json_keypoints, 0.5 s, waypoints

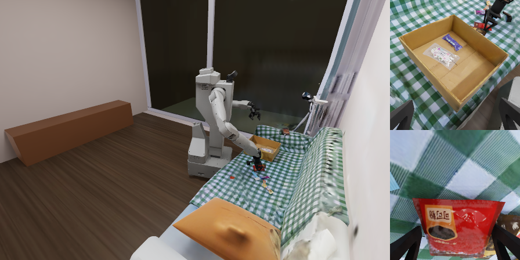R 486 -352 19, 18 23 -96, -30 94 17, 75. L 427 193 323, 34 -75 -57, -88 -46 9, 89. Base. Camera 317 -1975 1154, -26 86 -43, 96 29 0
{"right": {"points": [464.5, -380.0, 133.4, 499.8, -396.7, 10.4, 471.3, -307.2, 27.0]}, "left": {"points": [387.0, 283.1, 390.7, 379.4, 167.6, 327.6, 475.5, 218.3, 317.5]}, "base": [0.0, 0.0, 0.000]}

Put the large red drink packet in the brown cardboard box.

{"right": {"points": [462.4, -377.4, 129.9, 495.0, -387.8, 7.4, 469.8, -308.9, 23.1]}, "left": {"points": [387.1, 283.3, 390.7, 379.4, 167.7, 327.8, 475.5, 218.4, 317.5]}}
